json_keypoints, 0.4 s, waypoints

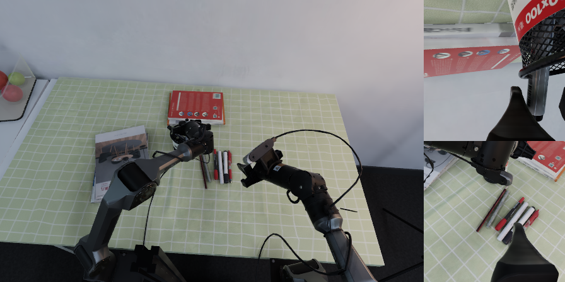R 270 -126 254, 56 53 -64, 71 -70 4, 40. L 495 92 122, 73 41 -55, -36 91 21, 35. Camera -98 -43 910, 55 3 -83, 8 -100 2
{"right": {"points": [203.6, -188.9, 331.2, 249.2, -104.6, 253.1, 291.7, -146.6, 255.4]}, "left": {"points": [407.5, 42.9, 187.3, 485.0, 117.5, 127.4, 504.9, 67.1, 116.0]}}

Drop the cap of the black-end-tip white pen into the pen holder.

{"right": {"points": [203.6, -188.9, 331.2, 249.3, -104.6, 253.2, 291.6, -146.6, 255.5]}, "left": {"points": [416.1, 45.4, 187.2, 495.8, 116.3, 126.5, 513.8, 69.3, 117.0]}}
